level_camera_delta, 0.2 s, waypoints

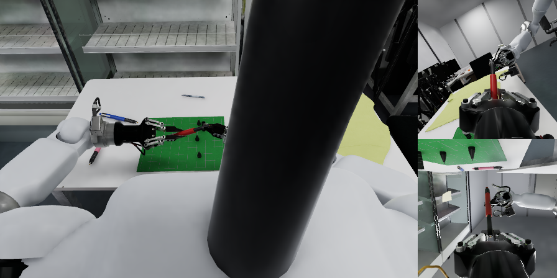R -21 510 546, -94 -18 28, -29 -1 -96, 10. L -92 554 566, 99 10 8, 3 45 -89, 15. Camera 688, -2 71 70, 100 3 0

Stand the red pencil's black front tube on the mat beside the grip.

R518488494500500500490 L494504501500500500485
